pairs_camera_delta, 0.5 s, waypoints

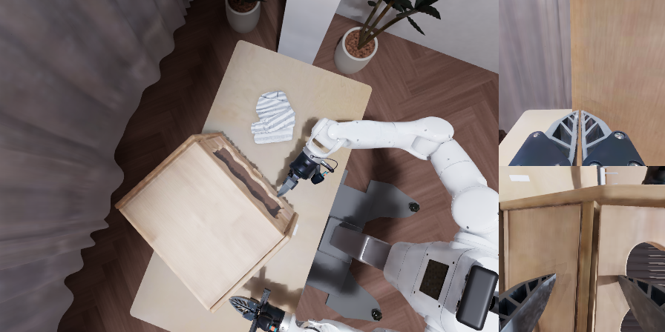R 108 83 1074, -57 74 36, -28 24 -93, 70. L -48 418 972, -91 -34 24, 38 -92 10, 0. Camera 1249, 0 -11 -99

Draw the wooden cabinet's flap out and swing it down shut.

R: position x=-4 y=+7 z=+0 rotation rx=+0.3 ry=+0.1 rz=-0.6 grip=+1 | L: position x=+0 y=+0 z=-1 rotation rx=+0.0 ry=+0.1 rz=+0.0
